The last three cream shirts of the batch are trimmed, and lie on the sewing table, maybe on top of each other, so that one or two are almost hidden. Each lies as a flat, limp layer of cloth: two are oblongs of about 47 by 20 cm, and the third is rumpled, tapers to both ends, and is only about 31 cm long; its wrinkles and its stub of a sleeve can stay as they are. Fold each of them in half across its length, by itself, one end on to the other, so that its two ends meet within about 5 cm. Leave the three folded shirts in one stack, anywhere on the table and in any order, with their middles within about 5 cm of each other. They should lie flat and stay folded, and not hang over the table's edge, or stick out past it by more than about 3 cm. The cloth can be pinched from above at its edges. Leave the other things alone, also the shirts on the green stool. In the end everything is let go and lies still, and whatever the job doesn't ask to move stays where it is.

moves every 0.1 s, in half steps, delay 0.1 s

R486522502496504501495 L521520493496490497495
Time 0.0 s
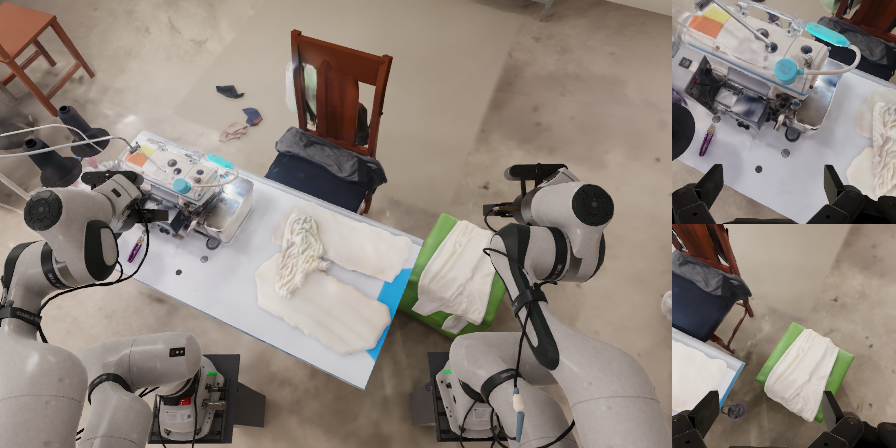C563 R603729373501588547600500499089e591678222 L377729372503589545600497499089e395677224

R471544501493508505495 L541542487495480493495
R459560503491512507495 L560558482493474491500
R450568506491514507495 L570566479493468491495
R448570509491514507495 L572566480496466489495
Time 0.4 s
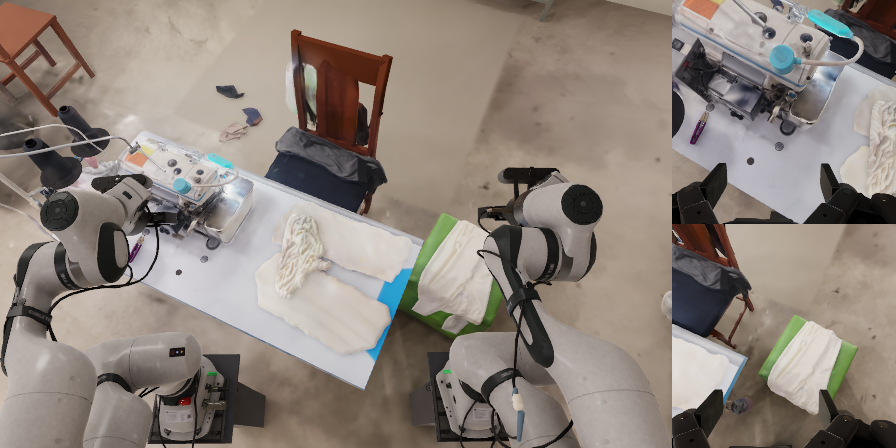C563 R600735372501590543600501496084e591677224 L382735370502591541600495507083e396677224

R449570512491514507495 L570564479498466489500
R449570512490516509495 L572562480498466489495
R449570512490516509495 L572562480498466488495
R449568512490516509495 L572562482498466488500
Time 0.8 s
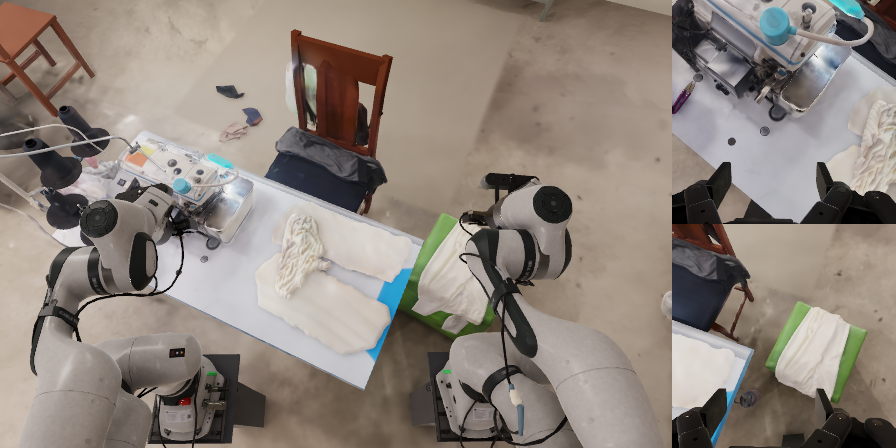C563 R592747373501593537599504488075e590671229 L394747367500593537596491525073e399679222

R447570511490516509494 L570564481498466489495
R447570511490516509495 L570564481498464489495
R447570511490516509500 L570564483496464489500
R447570511490516509495 L572566484496466489495
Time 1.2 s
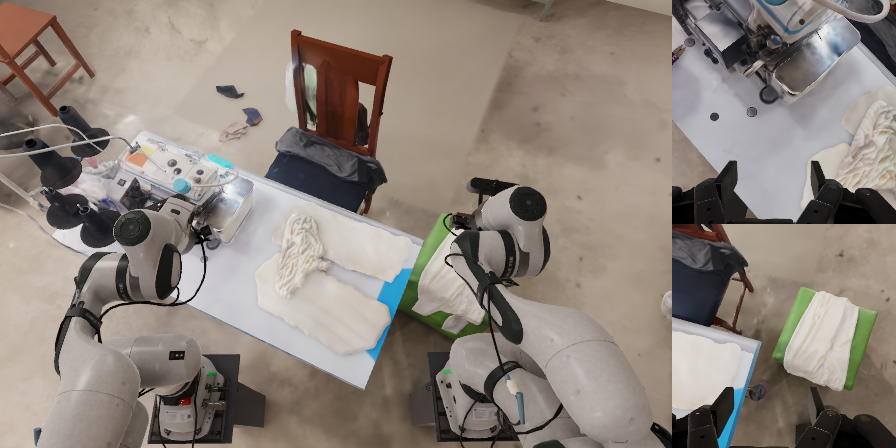C563 R586756373500595532598506481069e590666235 L403755364499594534591487539068e399680222

R447572511490516509495 L573568486494466487495e567506509
R449572512490516509500 L569568487496466489500e567502513
R447572511490516509495 L559566490495464493495
R447574511490516509495 L554566491495462493495e534478530
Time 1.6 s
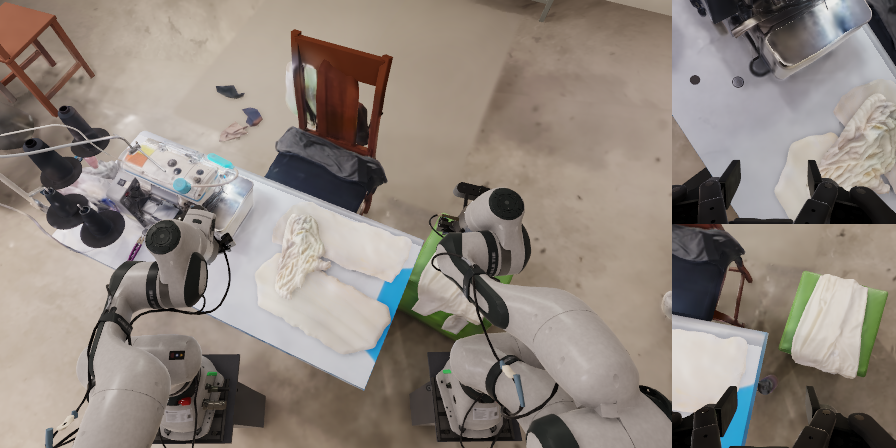C563 R579766373499596527596508474063e590660245 L415766360500595530583483553063e404680223

R447572511490516509500 L558564492493464491500e518462539
R447574511490516509495 L567568489494464489495
R445574511488516508495 L575570486492466487495
R445572513488516508500 L582570485492466487500
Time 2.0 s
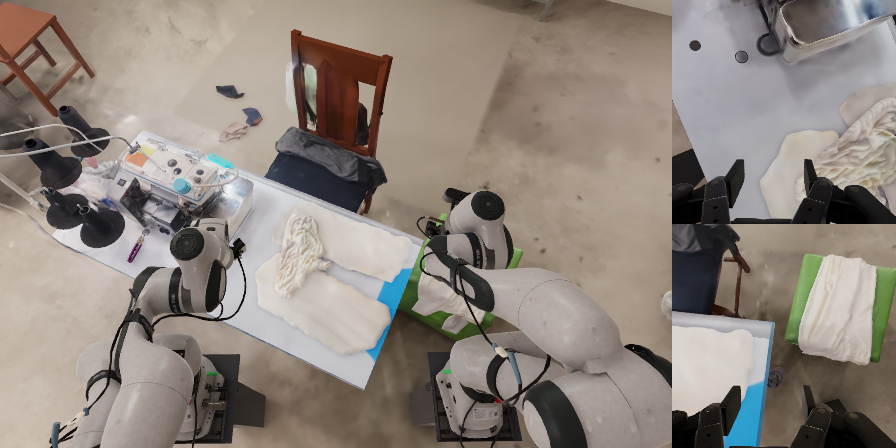C563 R573776373498597522594510467055e589655257 L421775357498596527572483567055e409678226

R443570515488516508495 L585568486492466487495
R442570519488516508495 L588570484490466486495
R442570519488516510500 L588570484490466486500e540452578
R442572519488516510496 L585570486490466486495e549456583
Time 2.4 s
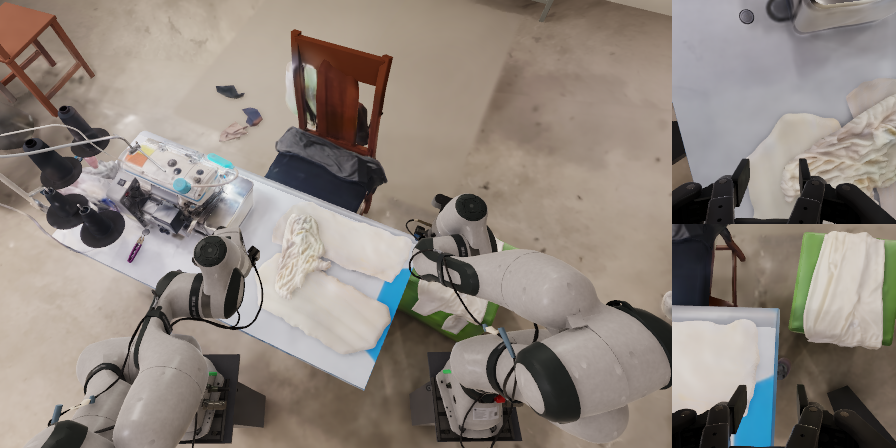C563 R566787373496598517591511460048e587651271 L432785354499597523560482578048e411672233

R442572519488516510500 L583570492490464486495
R444570519490516509500 L578564495492466488500
R455552517493512507500 L563548498494474489500
R459546517493510507495 L557542499494476489495
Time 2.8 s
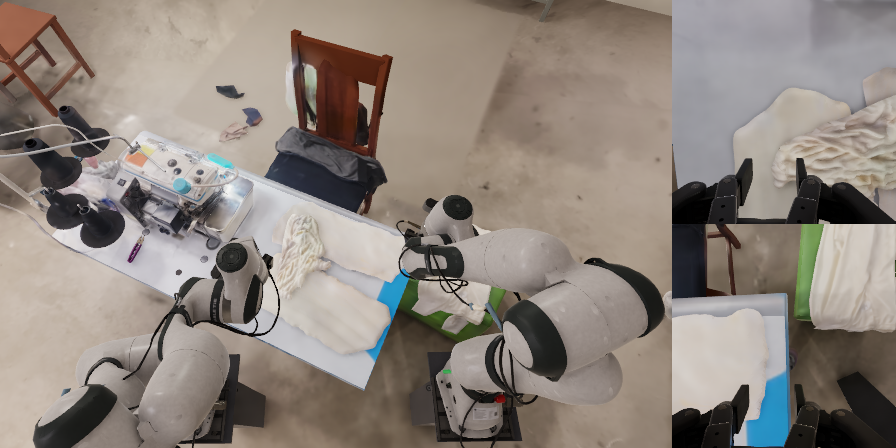C563 R559797374493599512588511454044e585650286 L441795351500598519547483587043e416667242

R463536516495510505495 L551536500496480489495
R465532516497510506495 L547532500495480491500e532488552
R469528513497510506500 L542528501497482491500e530494541
R472524511497508506500 L538522504499484494500
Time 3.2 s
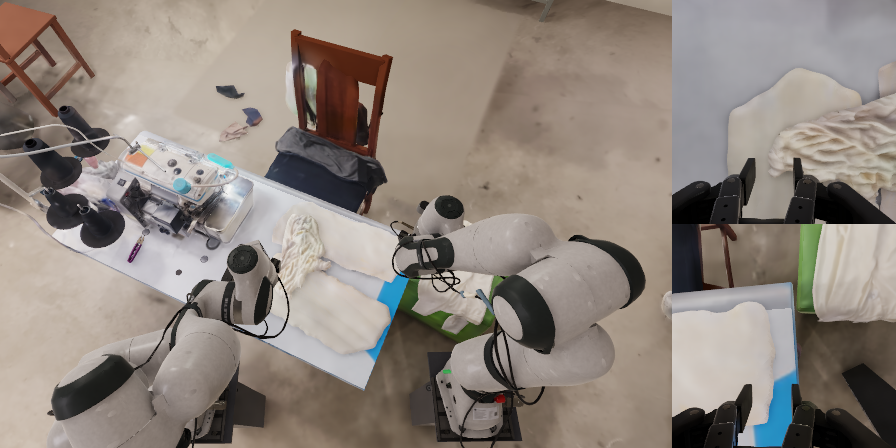C563 R556803374492599509586511450039e583651296 L447801349502599516539485591038e420664250

R476518512497508504500 L532518505501488494500
R478514512499506504500 L527514507501488496500
R478512512499506504500 L525512506501490496500
R480512511499506504500 L525512506501490496500
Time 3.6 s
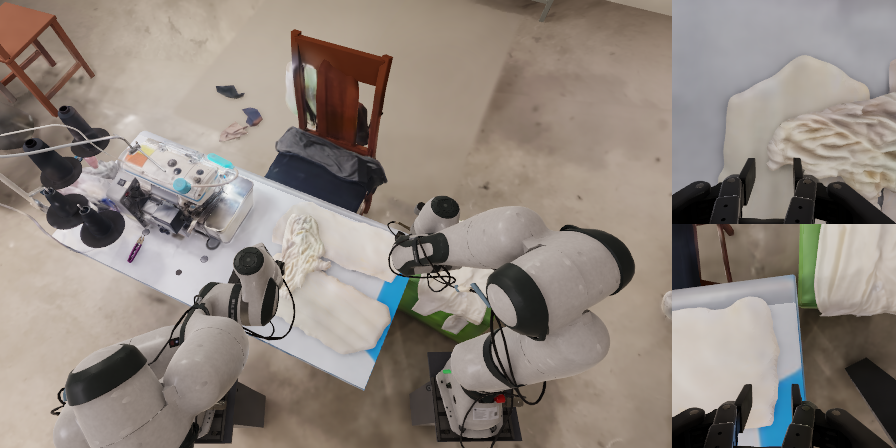C563 R553806375491599507585511448039e582652301 L450804348503599515534485593038e423664254

R480512511499506504500 L525512508501490494500
R484508511 L521508508501492494500
R486504510 L517504509501492496500e515504509
R488500510 L512502510503494496500e512504504
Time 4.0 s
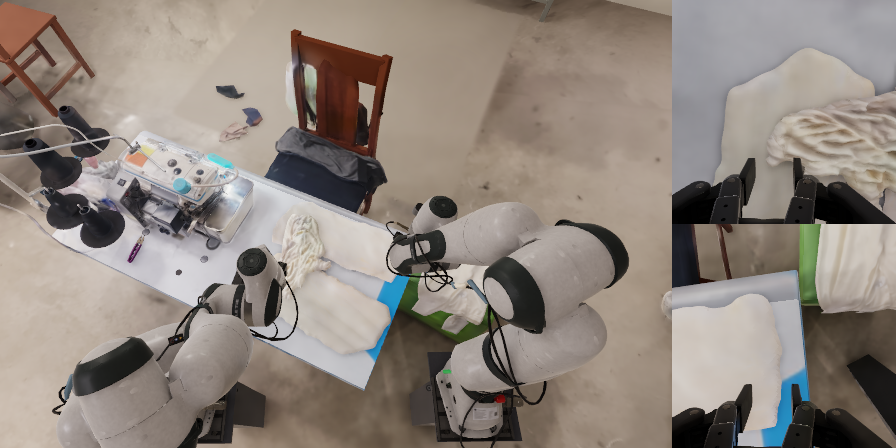C563 R552808375490599506584511447039e581653303 L452805347504599514531486594038e424663256

R488498508 L511500510
R488498508 L509500510
R488496508 L508498512
R491498507 L506498511
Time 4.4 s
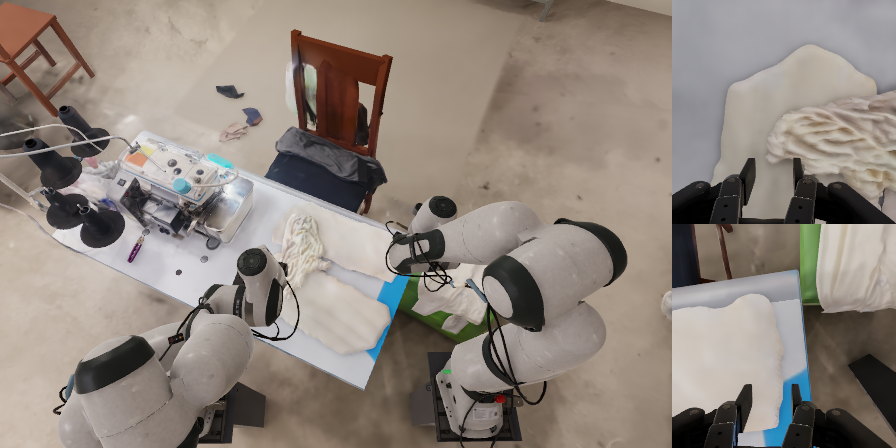C563 R552808375490599506584512446039e581653304 L453806347505599514530485594038e424663256

R495498505 L505498509
L501498506
L499498504
hold
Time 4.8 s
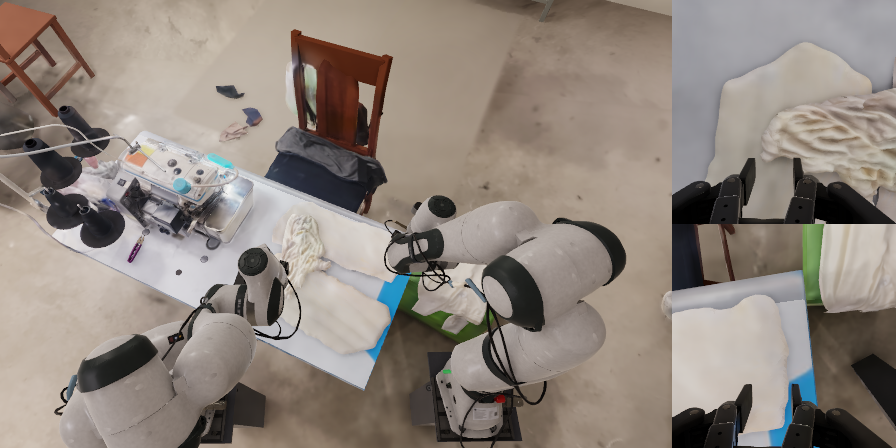C563 R551807376489599507583512446039e581653304 L454806349505599515529484594038e425664257

hold
hold
hold
hold
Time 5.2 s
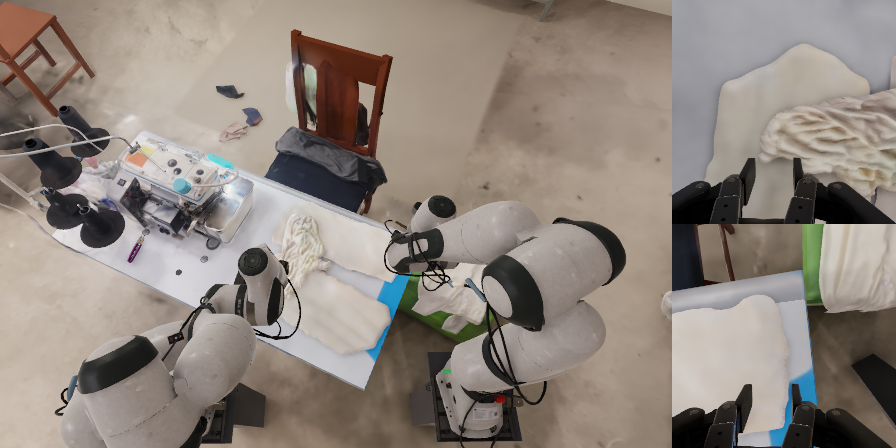C563 R551808376489599507583512446039e581653304 L454805349505599515529484594038e426664256

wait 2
R502520500 L499524494498502500500
R506536499 L497544491498506500500
R506538499 L497544493498506500500
R507546497 L503542494496508497500
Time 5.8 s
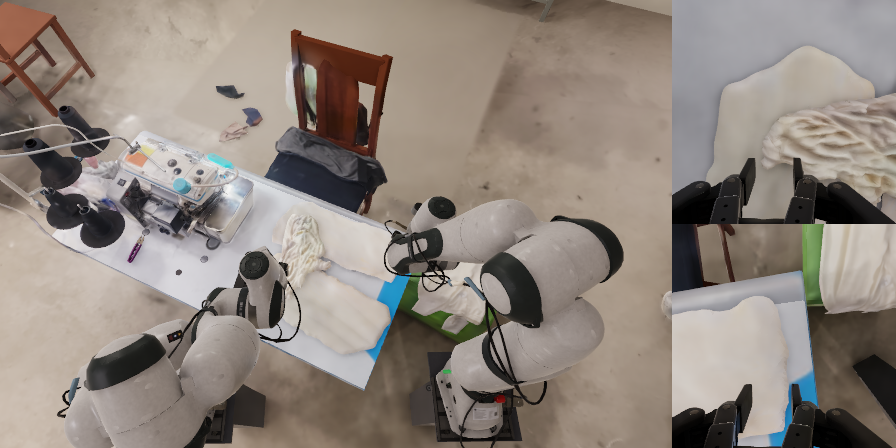C563 R551809376489599507583513445039e581654306 L452809348503599516529484594038e428665258

R506544499 L509534497497508495500
R504538503 L512528498497508495500e519498542
R502532502 L512522500499506496500e519502530
R501526504 L512518502499506496500
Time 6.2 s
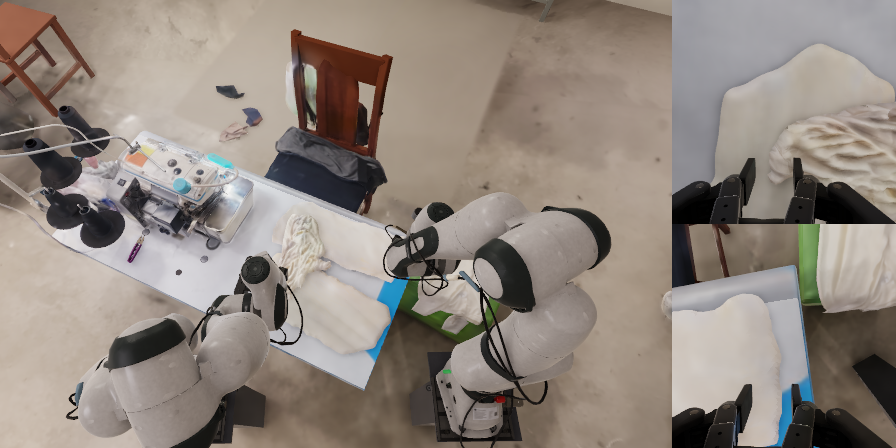C563 R552815376490599507582512444039e580656313 L452815347503599515530485594038e432666263

R501518504 L509510506501506496500
R501514504 L509510510501506496500
R503514505 L506510511502506498500
R503512505 L506510511
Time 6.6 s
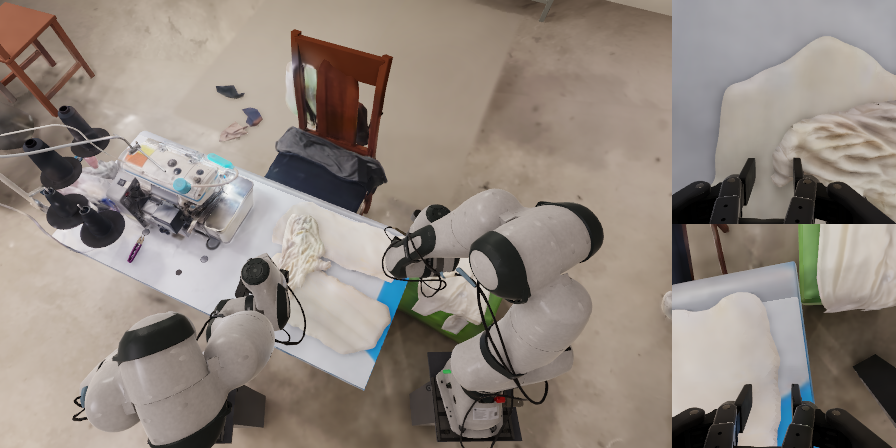C563 R551818376490599507582512444039e579658316 L452817346504599514530485594038e435667265

R504514503 L506512511
R504516503 L506514511
R504514503 L507512509
R503512505 L505508509
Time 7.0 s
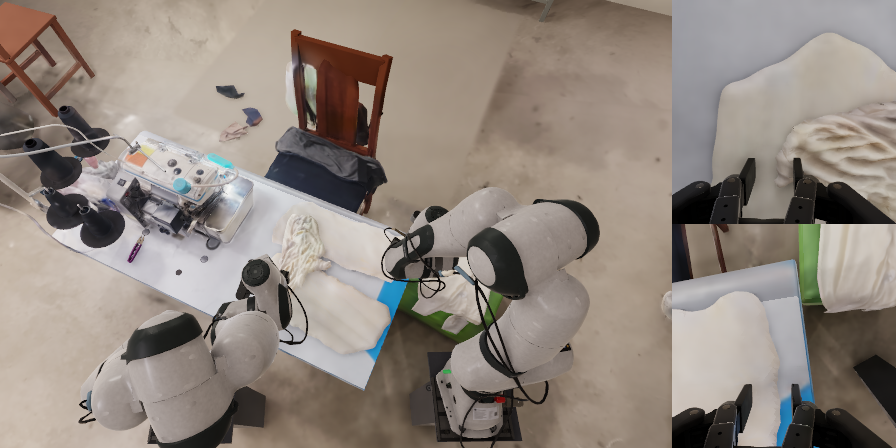C563 R551820376490599507582512444039e579658318 L452819346504599514530485594038e437668265

R505506505 L505504509
R505504505 L505502509
R506502503 L503502507
R506500503 L503502507
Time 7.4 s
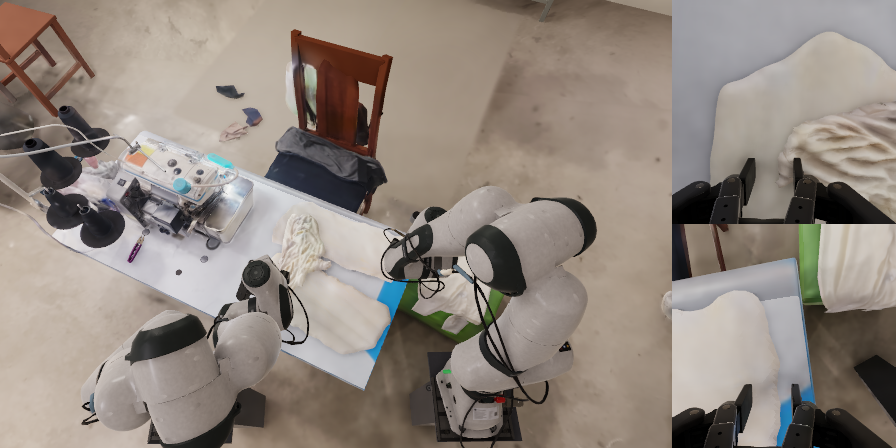C563 R551821376490599507582512445039e579659320 L452820347504599515530485594038e438669265

R506500503 L503502507
R504500503 L503502507
L503502507
L503502507
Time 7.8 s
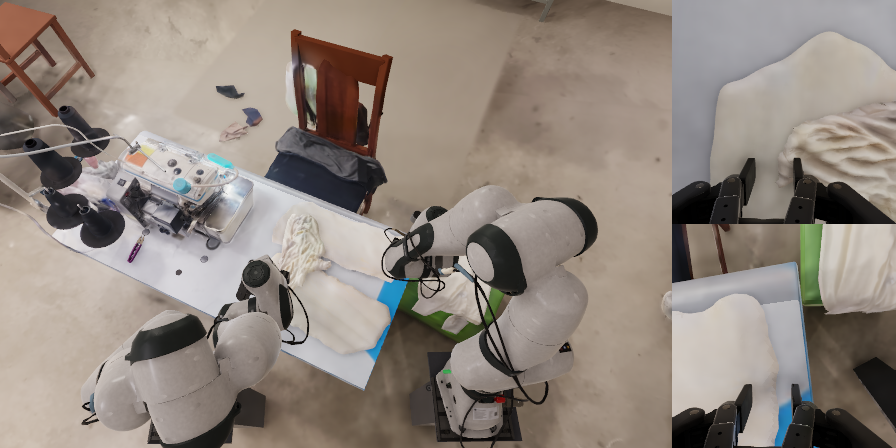C563 R552821376489599507583512446039e579659320 L452820347504599515530484594038e438669265

L503502507
L503502507
R500504498500500500462 L503504507500504500462
R500508498500500500462 L503508507500504500462
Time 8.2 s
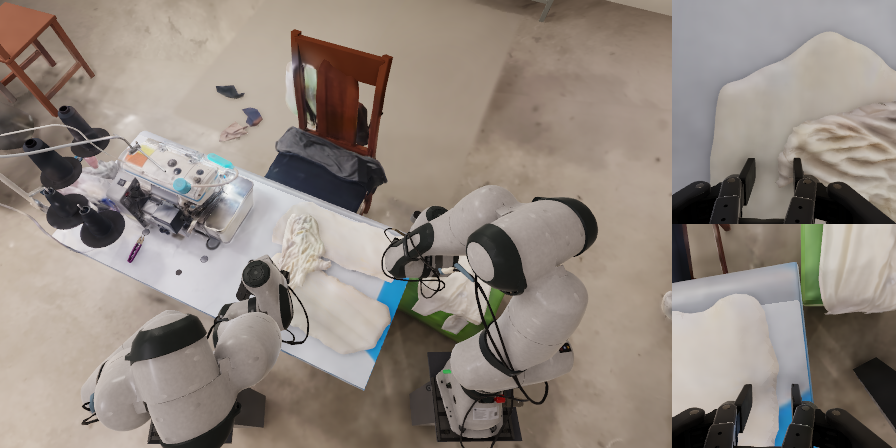C563 R552821376489599507583513446038e579659320 L453820347504599515530484594036e438669265

R500508498500500500464 L503508505500506500465
R502508498500500500474 L501510496498506500476
R503508496498500498485 L499510494496506501485
R505506495498502498491 L497508495496506501487
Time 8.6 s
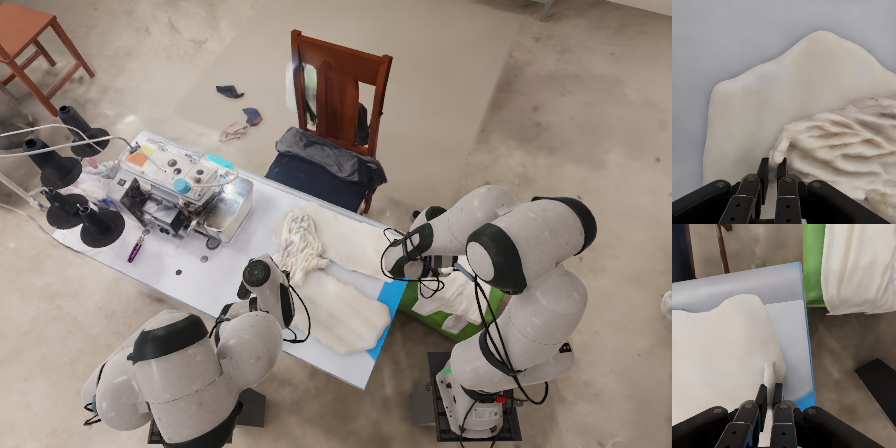C563 R551821377489599507583513446010e579659320 L453820348505599516530483594012e438669265

R505506497498502498491 L497508495496504501488
R505506497498502498491 L497508495496504501489
R505506497 L497508495
R505504497 L497508495
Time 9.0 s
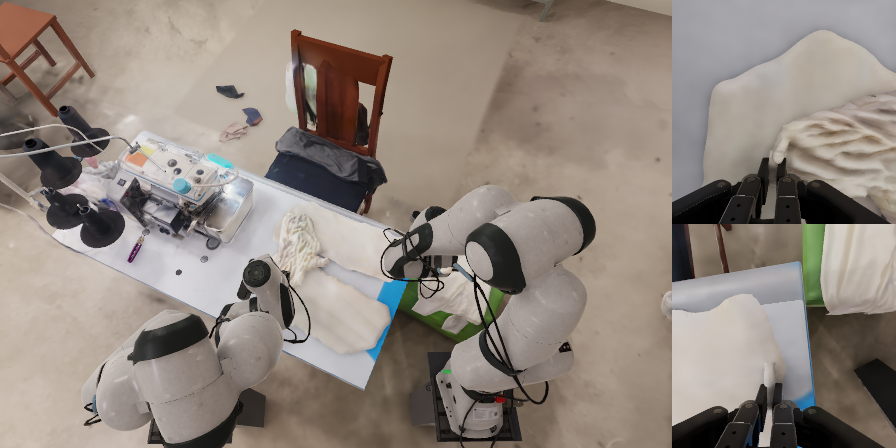C563 R551821377489599507583513446010e579660321 L453820348505599516530483594011e439669265

R505504497 L497508495
R503502496 L497508495
R503502496 L497508495
L497508495
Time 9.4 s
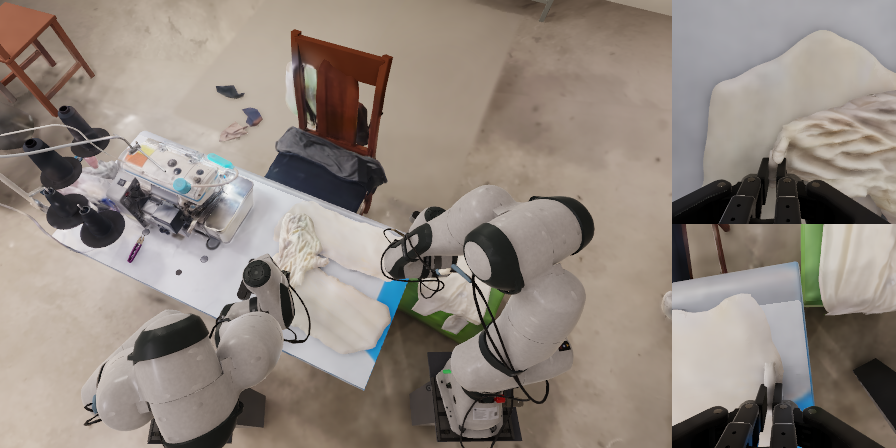C563 R552822376490599507583512446010e578660321 L453820348505599516530483594011e439669265

L497508495
L497508495
L497508495
L497508495
L497508495
R513490492 L479486505493514503490
R527482486 L459466515489524504490
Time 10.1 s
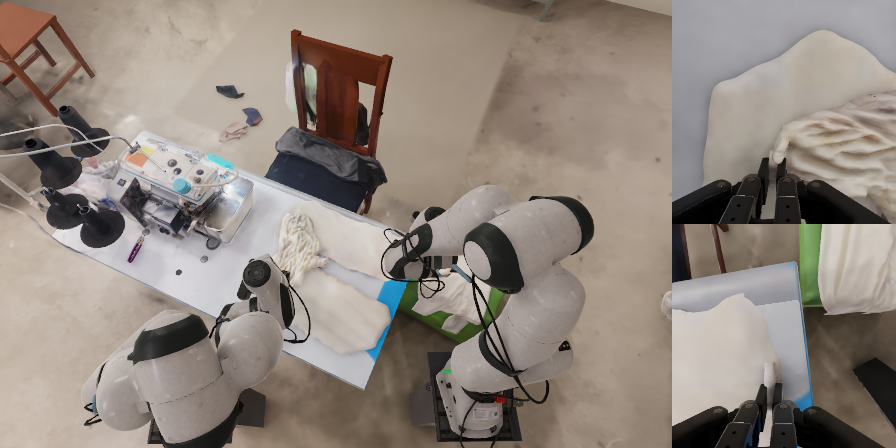C563 R552822376490599507583512445010e578660321 L453820348505599516531483594011e438669266

R527482486 L459466513489522504490
R536474482 L445470511484530501490
R538466478 L436480508477536502490
R534464479 L443486501480534501490e467470541
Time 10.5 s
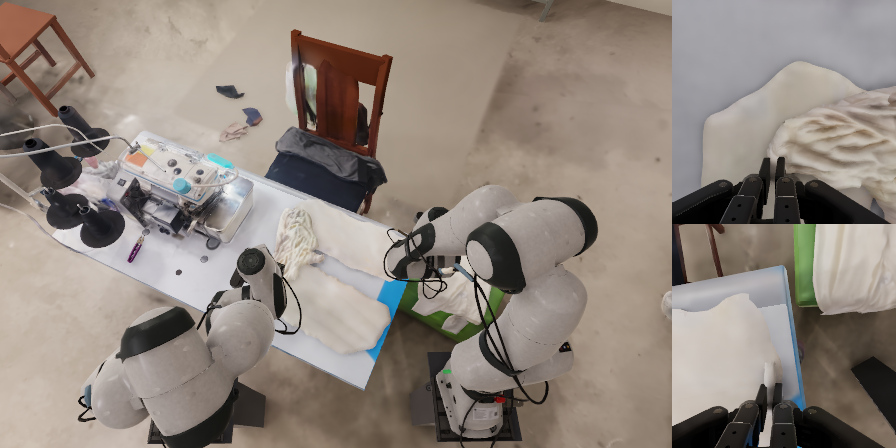C563 R555822375491599506582511444010e579659320 L446816353502599514540486591009e436666268

R534458479502494502491 L434494507479538503491
R536452482504494503491 L427500512479542503491
R529454485504494501491 L436502509481538503491
R531452485504494501491 L429502512486538500491
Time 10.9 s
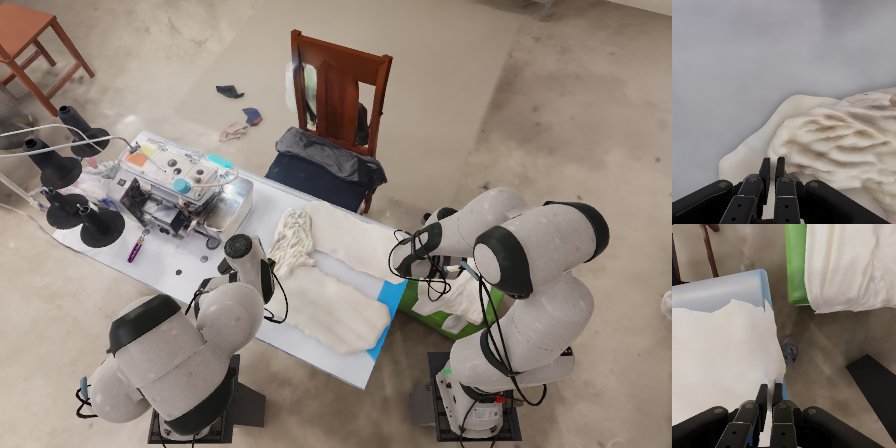C563 R560820373490599505582511444010e582657317 L436815356500600507555494583009e434664273

R531450483504494501491 L425500514488542498491
R529452485504494501491 L434502509490540496491e475480555
R522458489504494501491 L427502510490540496491e470478560
R513466494506494501491 L421502511493542495491
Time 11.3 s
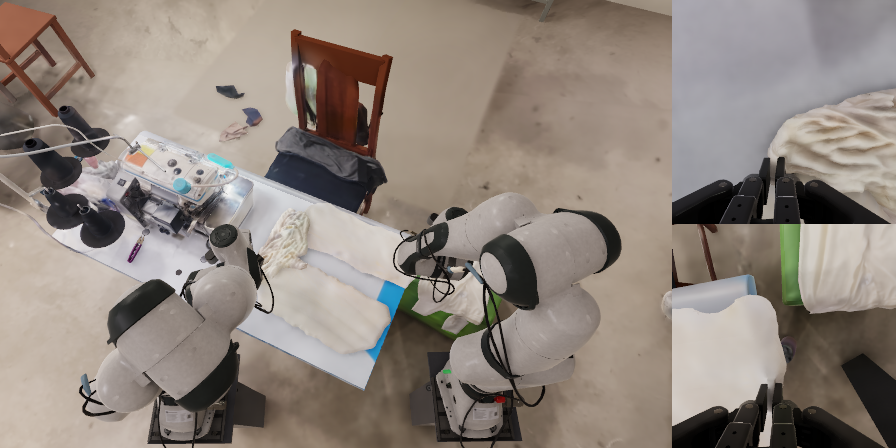C563 R564817371490599505582511444010e583655312 L425815360499600504568498573009e434663280

R507472497506496501491 L423502509493540495491
R502476498504496501491 L419502511495544495491
R502476500504496501491 L417502510495548493491
R502476502504496501491 L434500507497542493491e452478555
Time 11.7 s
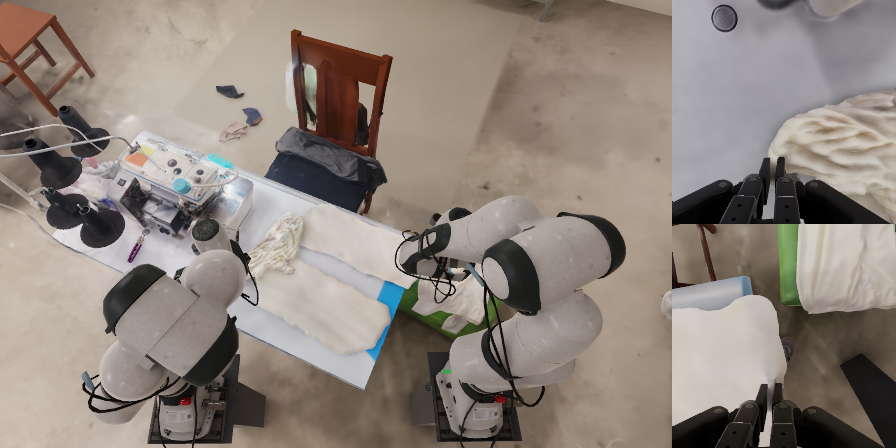C563 R565816370490599505582511444010e583654309 L413815363498600502580500560009e432662288

R502478500504496501491 L432502505495542493491e448478554
R500482500 L428502504497544493491
R500490498 L430502505497542495491
R500496498 L425502502497542493491
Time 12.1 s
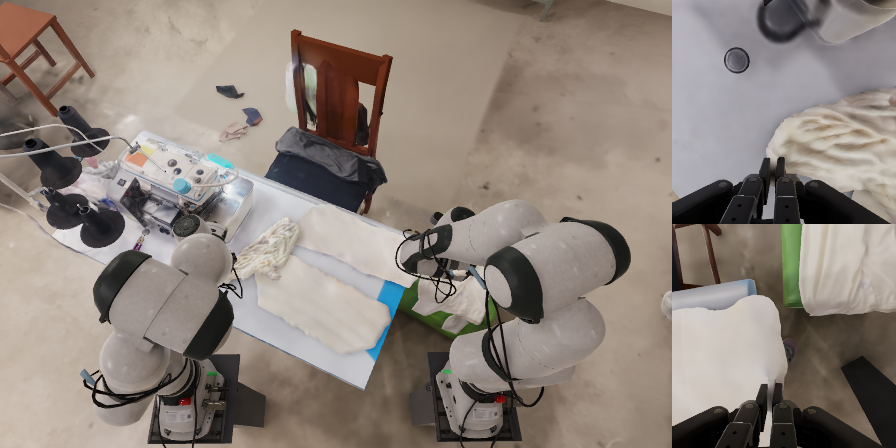C563 R565813371490599506583512445010e583653306 L401815365499600502590500544009e428661295

L423504501497542493491
R498504500 L421504501499542494491e438484555
R498506502 L419504501499542492491e436486554
R498504502 L416504502499540492491
